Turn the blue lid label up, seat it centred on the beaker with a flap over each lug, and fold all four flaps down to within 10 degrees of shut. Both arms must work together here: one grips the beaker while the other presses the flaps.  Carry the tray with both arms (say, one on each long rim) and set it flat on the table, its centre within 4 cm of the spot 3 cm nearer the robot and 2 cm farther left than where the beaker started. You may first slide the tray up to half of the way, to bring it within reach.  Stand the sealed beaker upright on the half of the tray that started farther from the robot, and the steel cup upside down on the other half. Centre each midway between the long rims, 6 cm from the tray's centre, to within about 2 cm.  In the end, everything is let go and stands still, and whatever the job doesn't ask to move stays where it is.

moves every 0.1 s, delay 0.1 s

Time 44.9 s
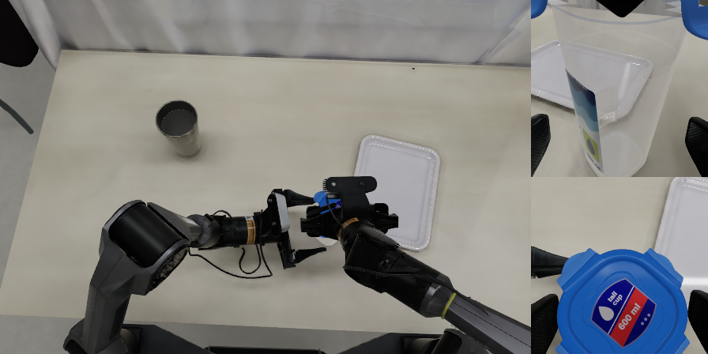C570 R537686303501585552600497504098 L528709301595529515516499401098

R498497501
R498496502
R497496502
R498489501 L508502501500500499500
R498482501 L515504503
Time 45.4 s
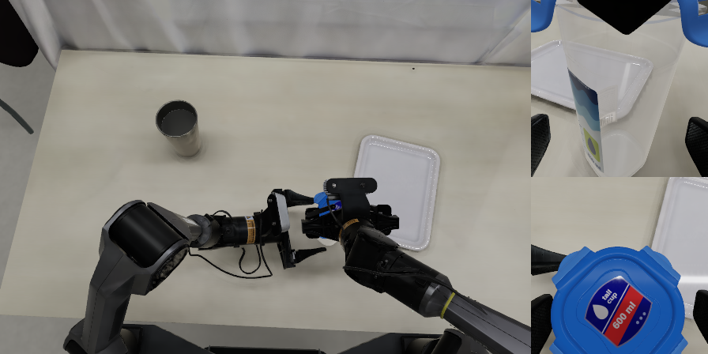C570 R536686303500585552600497503098 L528709301595528515516499401098

R498472501 L518504503500500498500
R500464499 L517503502
R500471498 L513503501
R500483497 L509502500
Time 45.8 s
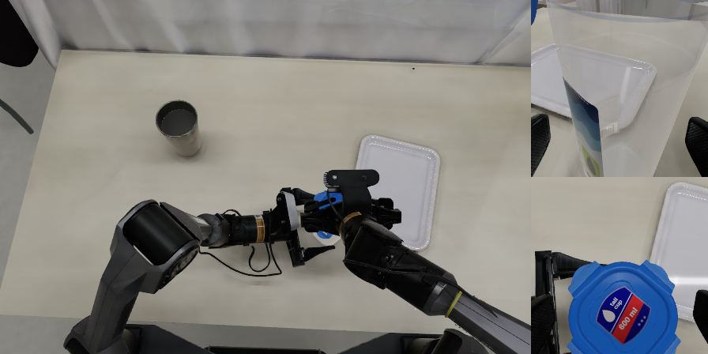C570 R536679304501585553600497503098 L533710302595527515516499401098

R500493497 L505501499
R499495498 L503501499
R499495499 L502500499500500500460
R498495498 L501500499500500500460
